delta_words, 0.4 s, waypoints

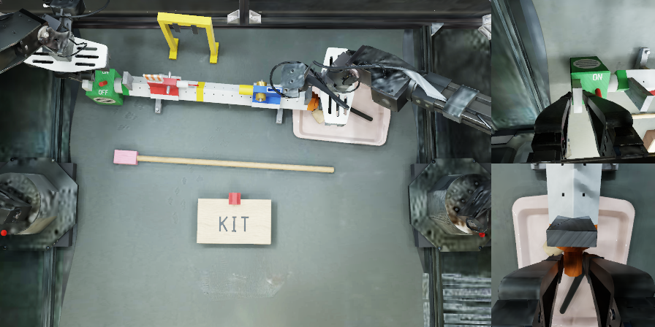R 181 834 225, -8 100 -1, 7 2 100, 17. L -325 801 266, 0 100 0, 100 0 -5, 12. Camera 897, 1 99 10, 100 -1 0

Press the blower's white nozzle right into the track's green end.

R right 1 down 2 near 1 tipaway 0 open 23 L right 3 up 1 away 1 tipaway 0 open 17
